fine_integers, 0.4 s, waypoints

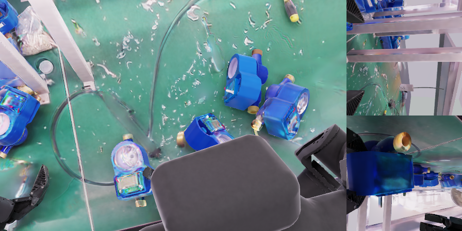R 199 89 92, 71 70 -10, 5 10 99, 57. L 295 337 237, 84 -53 -7, -54 -84 -1, 108. Camera 68 56 1176, 23 -6 -97, -24 -97 0
19872,8898,9155,7419,18578,16538,5661,29476,33666,23703,19758,-5848,18476,10785

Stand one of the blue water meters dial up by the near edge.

19904,8681,9019,7409,18612,16469,1630,29476,33666,23707,19762,-5837,18477,10799
